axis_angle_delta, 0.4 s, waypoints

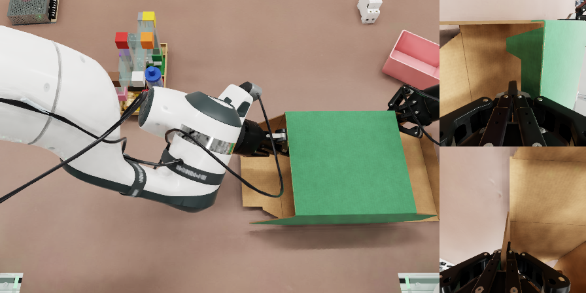R 409 -398 78, 3 65 -76, -100 -5 -8, 4. L 323 -164 102, 3 -78 -62, -4 -62 78, 0. Camera 20 -6 834, 40 -1 -92, -1 -100 1

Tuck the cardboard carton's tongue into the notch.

right position: 0.0 -0.4 -0.2; rotation: -0.95 -0.09 -0.30 0.6; gripper: 0.0
left position: -0.3 0.4 0.2; rotation: 0.23 0.47 -0.85 0.2; gripper: 0.0
